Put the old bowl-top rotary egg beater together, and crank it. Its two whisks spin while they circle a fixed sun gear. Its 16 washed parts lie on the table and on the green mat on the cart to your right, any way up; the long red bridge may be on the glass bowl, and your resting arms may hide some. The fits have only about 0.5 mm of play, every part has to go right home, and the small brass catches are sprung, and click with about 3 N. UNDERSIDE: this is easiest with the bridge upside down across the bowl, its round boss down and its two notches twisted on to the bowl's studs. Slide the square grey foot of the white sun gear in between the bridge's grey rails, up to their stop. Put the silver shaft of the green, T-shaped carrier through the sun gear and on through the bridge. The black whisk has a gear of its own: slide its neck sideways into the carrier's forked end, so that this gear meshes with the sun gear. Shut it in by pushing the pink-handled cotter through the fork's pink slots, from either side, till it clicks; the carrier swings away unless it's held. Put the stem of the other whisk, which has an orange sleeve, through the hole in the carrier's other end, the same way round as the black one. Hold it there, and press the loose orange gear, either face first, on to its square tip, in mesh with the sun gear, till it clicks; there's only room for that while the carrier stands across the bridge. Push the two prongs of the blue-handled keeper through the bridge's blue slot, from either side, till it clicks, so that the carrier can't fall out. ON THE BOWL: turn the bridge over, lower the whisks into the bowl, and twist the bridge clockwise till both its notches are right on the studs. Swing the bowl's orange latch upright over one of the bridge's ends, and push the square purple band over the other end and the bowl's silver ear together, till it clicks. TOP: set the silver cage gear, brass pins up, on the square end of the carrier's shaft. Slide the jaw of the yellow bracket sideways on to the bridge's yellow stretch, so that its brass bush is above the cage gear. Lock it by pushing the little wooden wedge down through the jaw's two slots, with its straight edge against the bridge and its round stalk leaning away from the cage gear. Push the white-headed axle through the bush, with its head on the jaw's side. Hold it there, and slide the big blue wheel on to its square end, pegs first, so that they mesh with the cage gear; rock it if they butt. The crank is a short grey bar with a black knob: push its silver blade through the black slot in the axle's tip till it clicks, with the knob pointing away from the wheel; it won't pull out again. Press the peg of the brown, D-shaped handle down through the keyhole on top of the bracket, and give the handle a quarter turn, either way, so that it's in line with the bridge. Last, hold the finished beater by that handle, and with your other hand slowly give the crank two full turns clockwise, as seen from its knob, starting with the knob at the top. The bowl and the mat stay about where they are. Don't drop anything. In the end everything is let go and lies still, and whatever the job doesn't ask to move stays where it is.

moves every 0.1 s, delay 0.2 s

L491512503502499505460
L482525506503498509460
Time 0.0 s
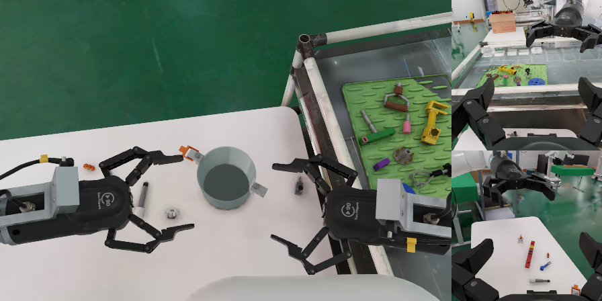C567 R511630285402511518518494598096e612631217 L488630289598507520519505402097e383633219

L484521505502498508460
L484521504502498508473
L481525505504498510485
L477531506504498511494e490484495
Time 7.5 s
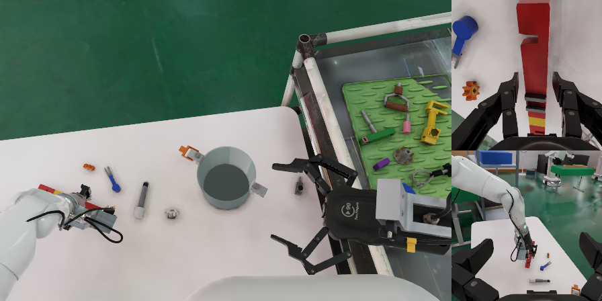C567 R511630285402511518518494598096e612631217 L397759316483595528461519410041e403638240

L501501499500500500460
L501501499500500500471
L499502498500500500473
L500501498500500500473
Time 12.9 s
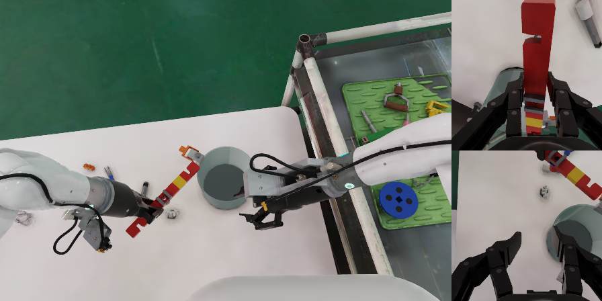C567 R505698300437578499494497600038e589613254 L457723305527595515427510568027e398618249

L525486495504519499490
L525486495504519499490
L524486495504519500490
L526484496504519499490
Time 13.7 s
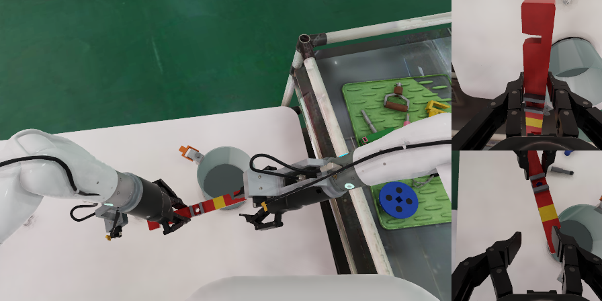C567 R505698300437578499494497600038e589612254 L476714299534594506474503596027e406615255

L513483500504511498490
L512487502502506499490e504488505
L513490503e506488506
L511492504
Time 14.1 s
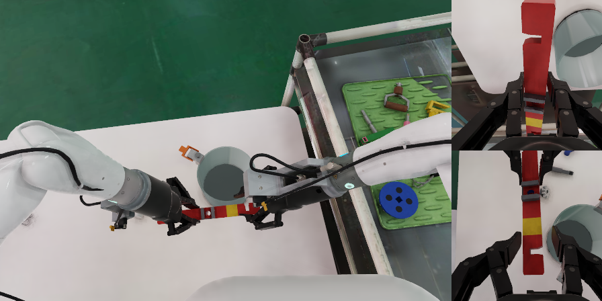C567 R505698300437578499494497600038e589612254 L482708297537593504492499600027e408612257

L509493504
L508493505
L508494504
L508493503
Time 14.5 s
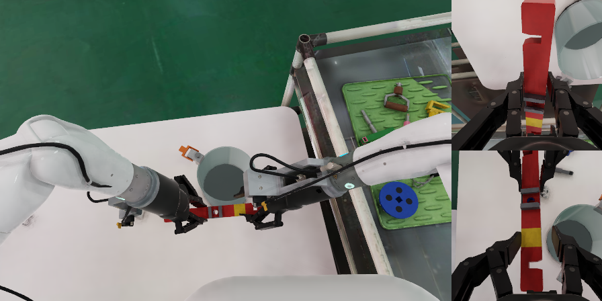C567 R505698300437578499494497600038e589612254 L486706298537593504493499600027e410610258

L505494503
Re499495502 L502496503
Re499495502 L500497503
L500497503e498493500
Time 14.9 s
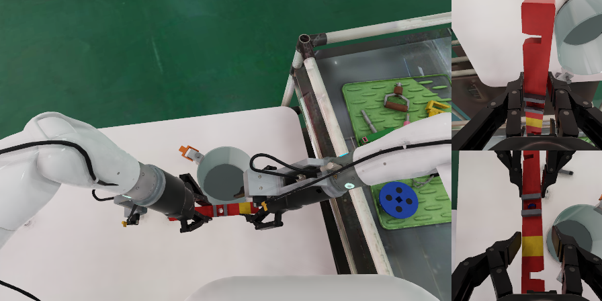C567 R505698300437578499494497600038e589612254 L489705298538593504493498600027e412609259

L500497503e498493500
L501496504
L500498502
L500498501
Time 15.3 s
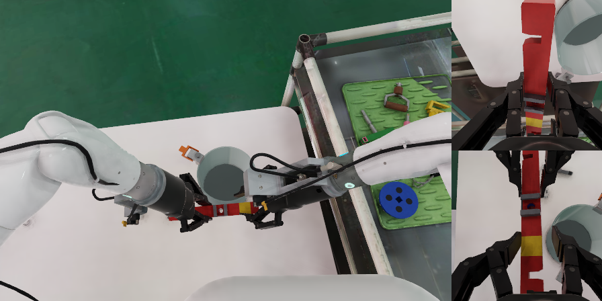C567 R505698301437578499494496600038e589611254 L489705298537593504493498600027e412608260

hold
hold
hold
hold
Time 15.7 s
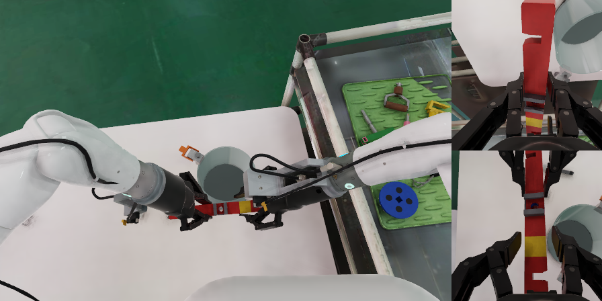C567 R505698300437578499494497600038e589611254 L489704299537593505493498600027e412607260

hold
R499501500503499500500
R498502499506499500500
R499504498508499500500
R501504498508499500500
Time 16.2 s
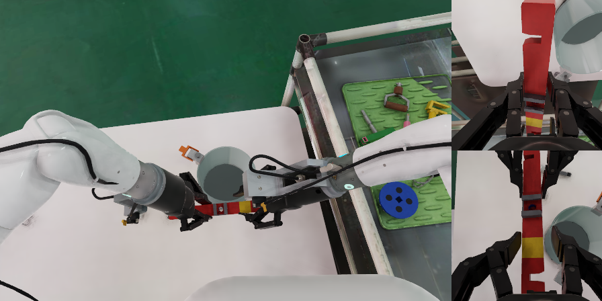C567 R505698301437578501493494600038e591611253 L489704299537593505493498600027e412607260

R501504499508500500500
R500504499508500500500
R497507499505499500500
R496509500
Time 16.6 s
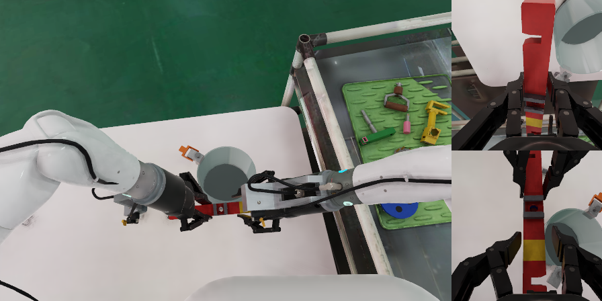C567 R504699300437577509492482598038e597613248 L489704299537593505493498600027e412607260

R494509500
R495506498
R496505498
R495506499
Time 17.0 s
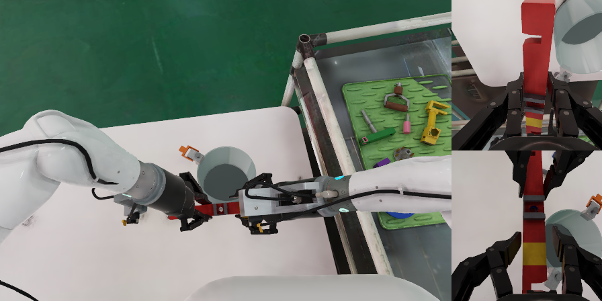C567 R503701301437577511492479597038e599614247 L489704299537593505493498600027e412607260

R494508499
R494508499
R496505499
R497503499
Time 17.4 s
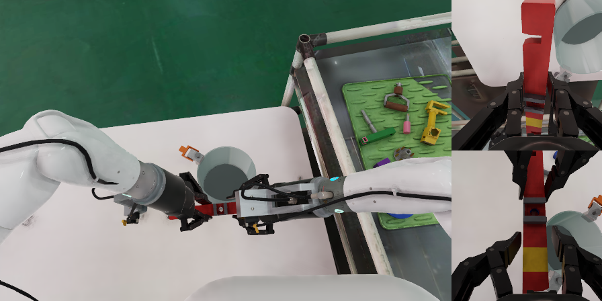C567 R501704301437577511492479597038e597615247 L489704299537593505493498600027e412607260

R499502499499500500463
R499502498499500500463
R499501499500500500475
R499501499500500500475
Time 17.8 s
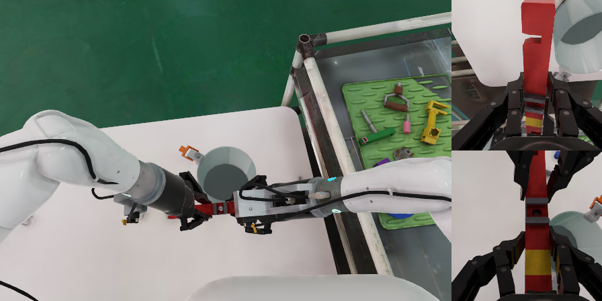C567 R501704301437577511492480598025e597616248 L488704299537593505493498600027e412607260

R499501499500500500475
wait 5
L501500500500500499514
L501500500500500499510
L501500500500500500508
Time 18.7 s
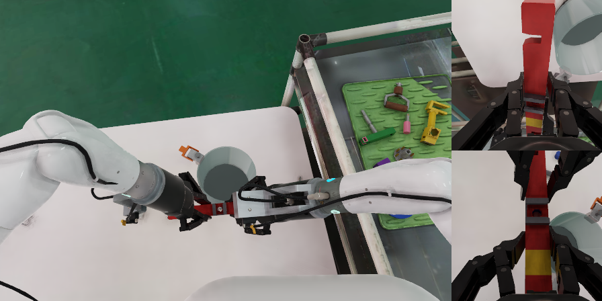C567 R500704300437577511492480598025e597616247 L488705299537593505493498600027e412607260

L497503500
L497502500
L497502500
L496495500
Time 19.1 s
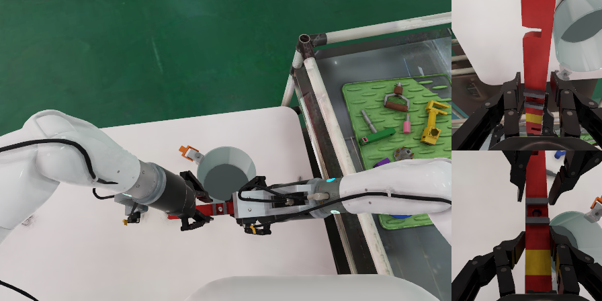C567 R501705301437577511492480598025e597616247 L489704299538592505493498600036e412607260

L494489500
L493484501
L494482501
L494482501
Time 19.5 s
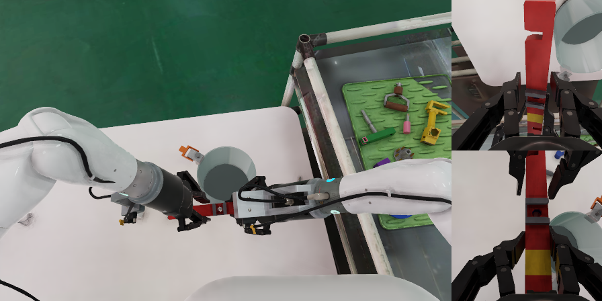C567 R500704301437577511492480598025e597616247 L487702298537593504493498600036e411606260

L494482501
L496488501e494488498
L500494501e496491499
L501498501
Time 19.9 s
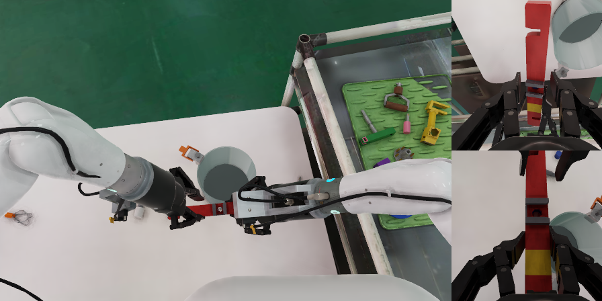C567 R500704300437577511492480598025e597616247 L485696298537593504493498600036e409602259

L501498502
L500498502
L500499502
hold
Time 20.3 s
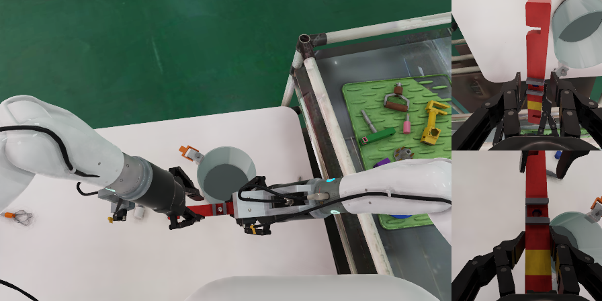C567 R500704300437577511492480598025e597616247 L485696298537593504493498600036e409601259

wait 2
R501504509498507500490
R501509518497514501490
R502512523498516501490
R502514522497517502490
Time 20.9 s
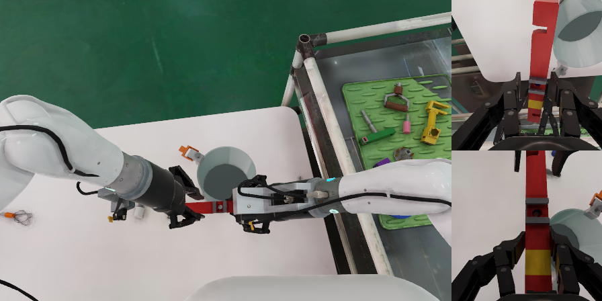C567 R500705303437577513499482598025e597616247 L485695298537593505493498600036e409600259

R503513525498517502490
R502512525498516502490
R501512524498516503490
R500512523498516504490
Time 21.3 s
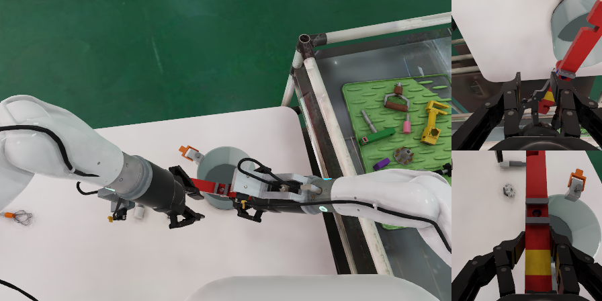C567 R502710314441576527527488595026e597619246 L485695298537593505493498600036e409600259

R500513521498515504490
R500513520498515504490
R499514517499515504490
R499514514499515504490
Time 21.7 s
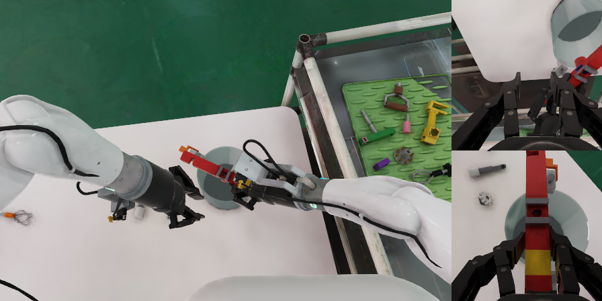C567 R502714322444574536548493588026e595622246 L485695298537593505493498600036e409600259

R497515508499514505490
R497514506500513505490
R497510501500508503490
R496507500
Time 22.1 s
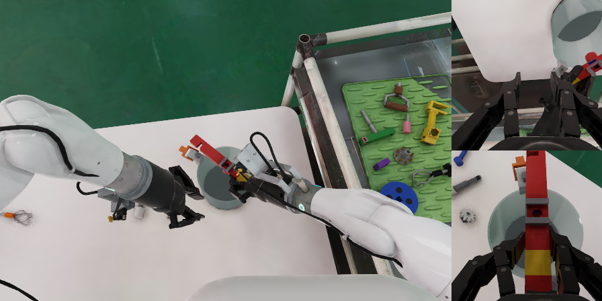C567 R503720328449572547568500574025e594627245 L485695298537593505493498600036e409600259

R497507501
R498508500e497510495
R498508499e497510495
R498508499500501501490
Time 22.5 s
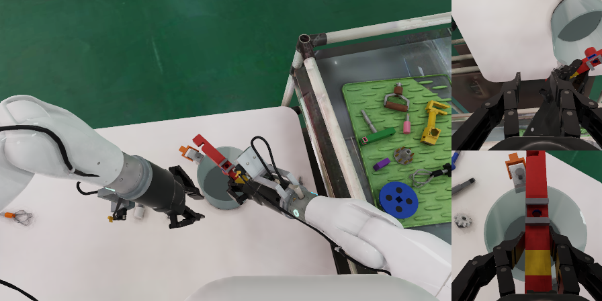C567 R503724328450571549571501571025e593632243 L485695298537593505493498600036e409600259

R499508500
R498505500
R498502501
R498501500
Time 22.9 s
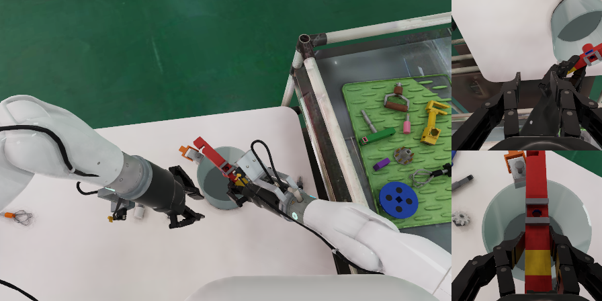C567 R503727328450571550571502570025e592635241 L485695298537593505493498600036e409600259

R498500500
R498500500
R498500500
R498500500
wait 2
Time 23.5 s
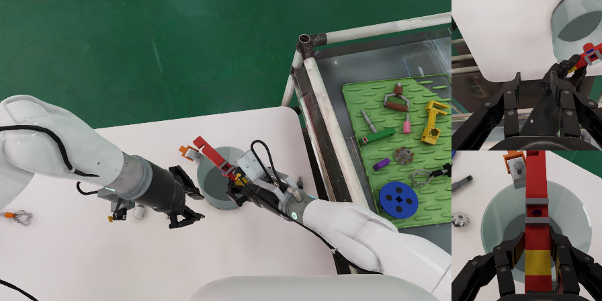C567 R502727328450571550571502570026e591636241 L485695298537593505493498600036e409600259

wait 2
R500504500
R500507500
R500509500
R500505500
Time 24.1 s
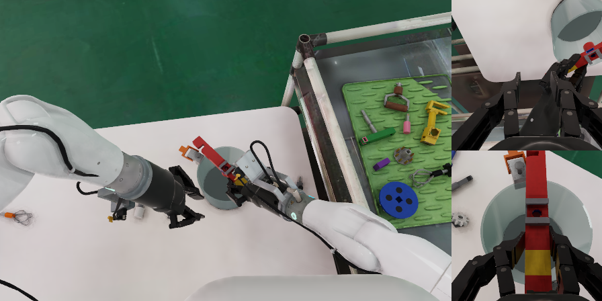C567 R502729329450570550571501570026e591636241 L485695298537593505493498600036e409600259

R500504500
R500505501
R500508500
R500507500
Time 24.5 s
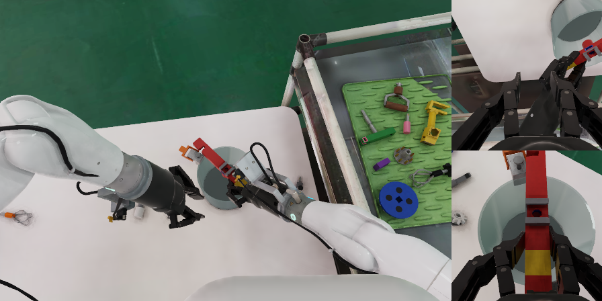C567 R502731329450570550571501570026e590637241 L485695298537593505493498600036e409600259

R499503500
hold
hold
hold
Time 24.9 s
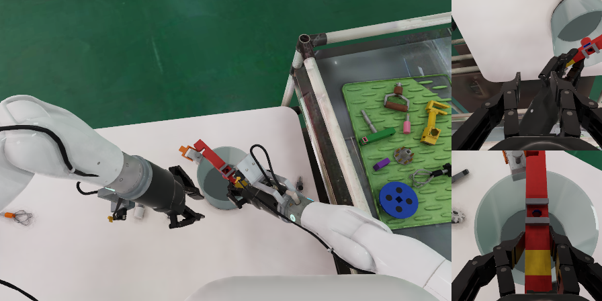C567 R502733329450571550571501570026e589638241 L485695298537593505493498600036e409600259

hold
R500501501501500500490
R500502501
R500502500501498500490
R501501500500496500490
R503501500499496500490
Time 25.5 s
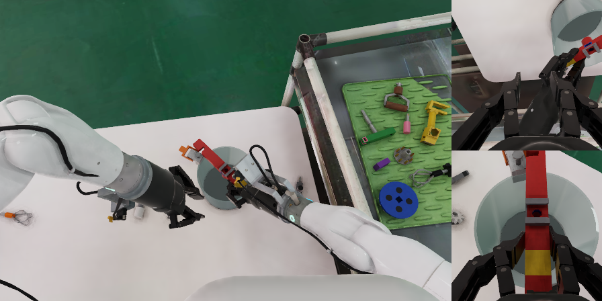C567 R502733329449570550570500572025e589637241 L485695298537593505493498600036e409600259

R500500500500500500490
R500500500500500500490
R499500498501497499490
hold
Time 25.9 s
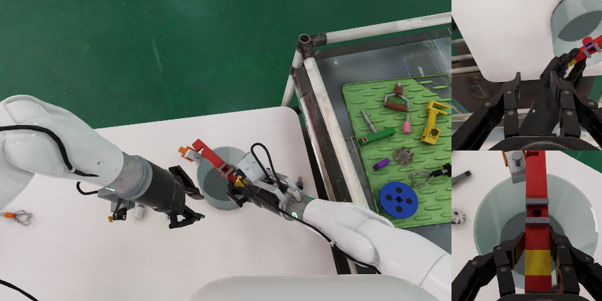C567 R501733329447570548567499574026e589635243 L485695298537593505493498600036e409600259

hold
R502500501e500504497
R504500502501502499490
R505501501501505500490e501506494
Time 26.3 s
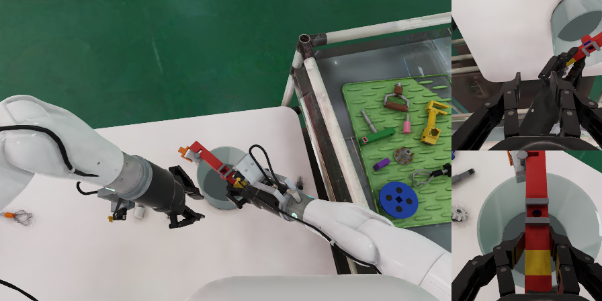C567 R501733329447570548567501574026e589634244 L485695298537593505493498600036e409600259

R503501500502499499490
R502501500501495498490
R504501502499496500490
R503501502499496500490
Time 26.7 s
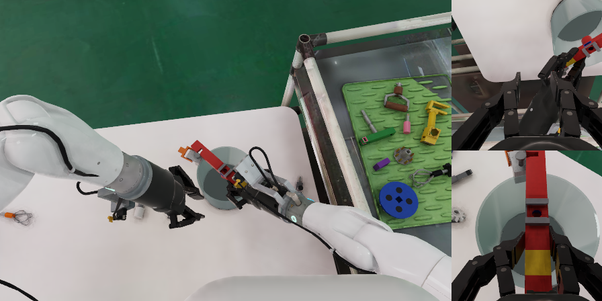C567 R502733329447569549567499574025e590634243 L485695298537593505493498600036e409600259

R501501501498497501490
R501501500499496501490
R499501498499496501490
R499501498498496501490
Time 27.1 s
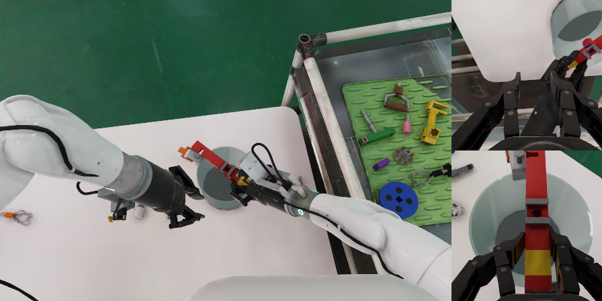C567 R503733330445570546562498578025e589633244 L485695298537593505493498600036e409600259

R500501499499495501490
R500501500499495501490
R500501499499496501490
R500501499499495500490
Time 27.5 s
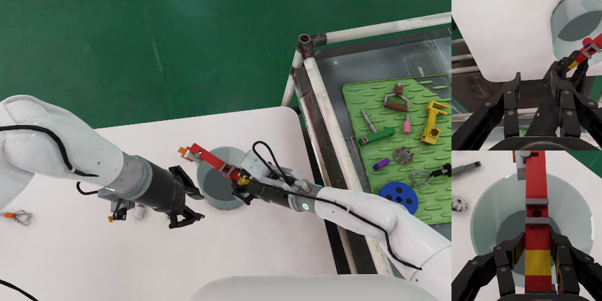C567 R503733330441569541556498583025e587636244 L485695298537593505493498600036e409600259

R500501499499495500490
R500501500499495500490
R500501499499494500490
R500501499499494500490
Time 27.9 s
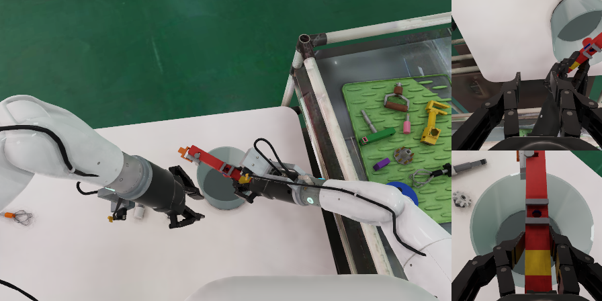C567 R503733331438570537551499586026e583637246 L485695298537593505493498600036e409600259

hold
hold
hold
hold
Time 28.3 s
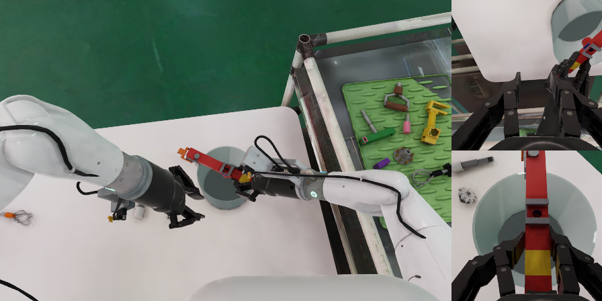C567 R503733331436570533545500589025e577636250 L485695298537593505493498600036e409600259

R500500499500500500514
R500501499500500500512
R500500499500500500510
hold
hold
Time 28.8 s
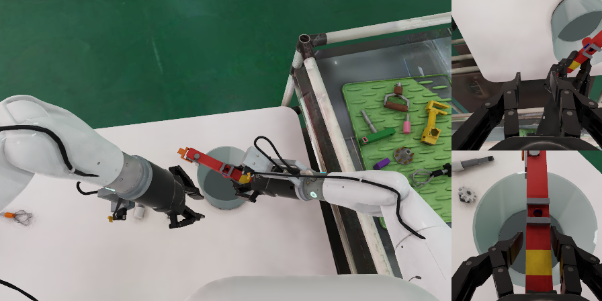C567 R503733330437570533545500589035e577636250 L485695298537593505493498600036e409600259

hold
hold
R504495498
R509491495
R513490495
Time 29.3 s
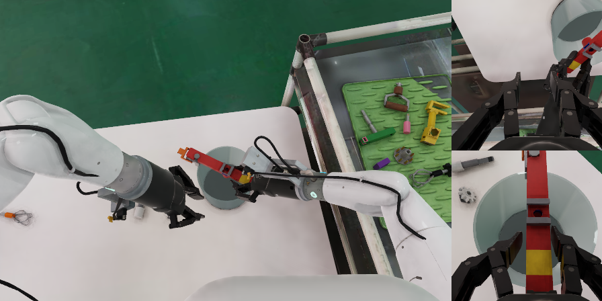C567 R503732330436570533545500589036e578636249 L485695298537593505493498600036e409600259

R515490495
R513489495
R513488496
R509492499
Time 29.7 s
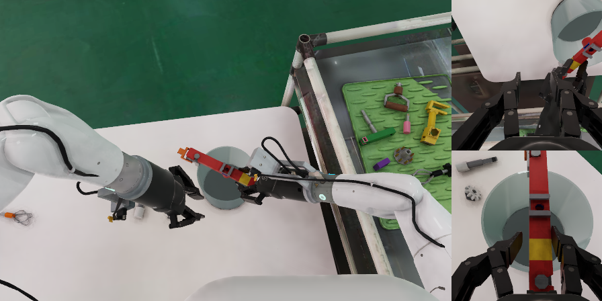C567 R507728328436570532545500589036e585634247 L485695298537593505493498600036e409600259

R505497501
hold
hold
hold
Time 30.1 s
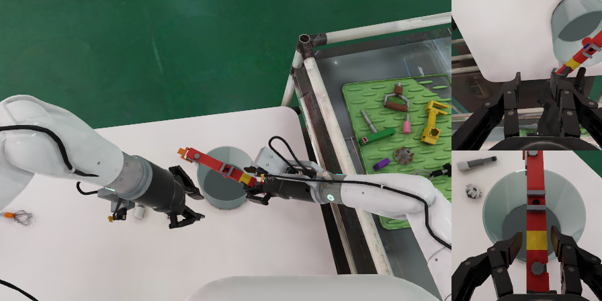C567 R510726327436570533546500589036e588633245 L485695298537593505493498600036e409600259

L494512502499492500515
L488524505498484501515
L481534503498482501510
L482533503498482501500
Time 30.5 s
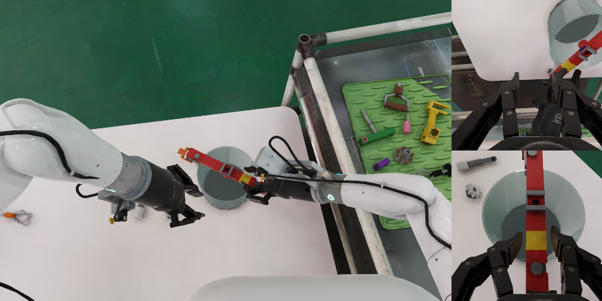C567 R510726327437570533546500589036e588632246 L484698300537593507484499599044e407602258

L480533503497482501500
L481533504497483500500
L487522501498490500500
L487522500498489500500
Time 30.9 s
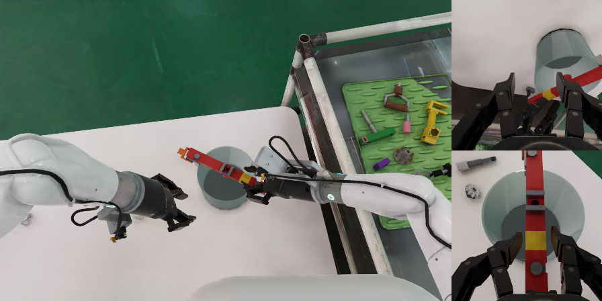C567 R510726327437570533546500589036e588632246 L476710302534593513459502591050e402608254

L487526503497484499500
L487523500497490500500
L487523501498489499500
L486527504498484499500
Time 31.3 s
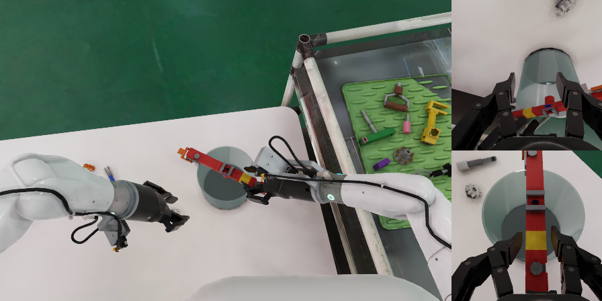C567 R510726327437570533546500589036e588632246 L471719303531594516443505582050e400613251

L488522499498489500500
L490520500499490499500
L487525504499484498500
L484532502498481498500
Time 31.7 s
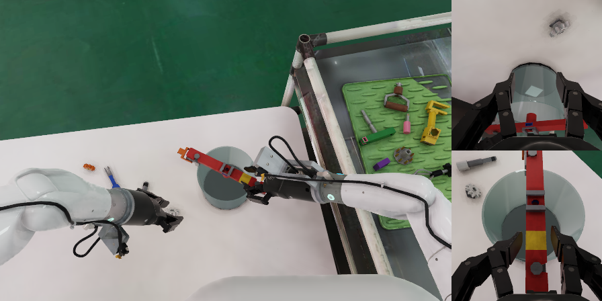C567 R510726327437570533546500589036e588632246 L466728304529594519430508571050e398618248

L487530503499482498500
L489529503500482498500
L491526503500483498500
L496516500500490498500
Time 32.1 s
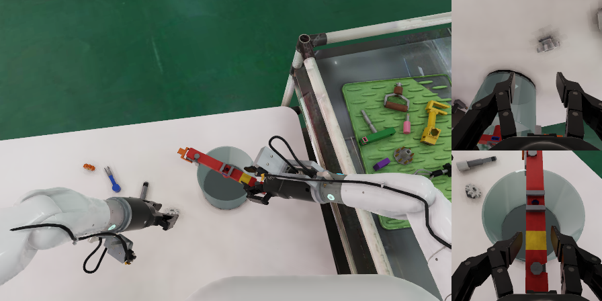C567 R510726327437570533546500589036e588632246 L459740307526593527412511546050e397625244

L499513502500491498500
L500514504500488498500
L500516501500489498500
L503512501501493499500
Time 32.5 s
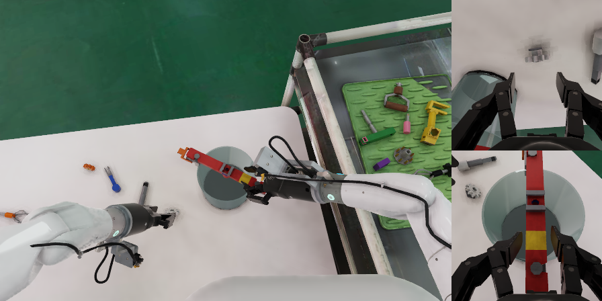C567 R510726327437570533546500589036e588632246 L457746308524592530406513532050e397629241

L503509501502496499500
L505508501502497499500
L504508500501497500500
L504508501501497500500
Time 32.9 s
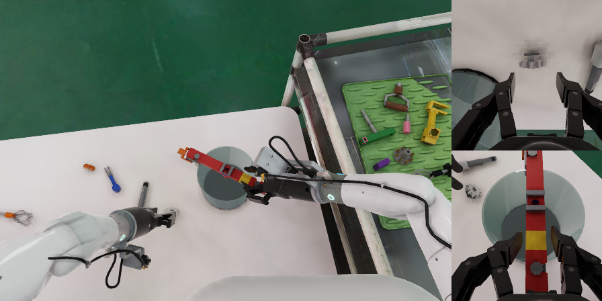C567 R510726327437570533546500589036e588632246 L457751309521591535403514522050e398634239

L504508501502497500500
L502506499
L503502498
L503500499
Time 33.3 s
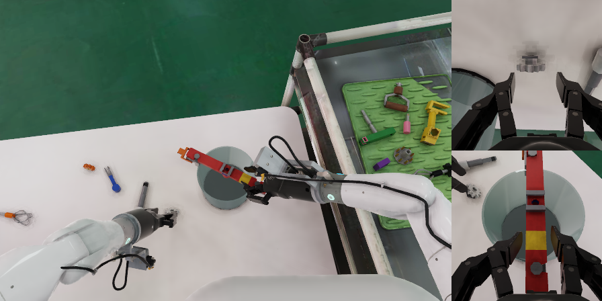C567 R510726327437570533546500589036e588632246 L457753310519591537403513518050e400637238

L503501499
L503501499
L503501499
hold
hold
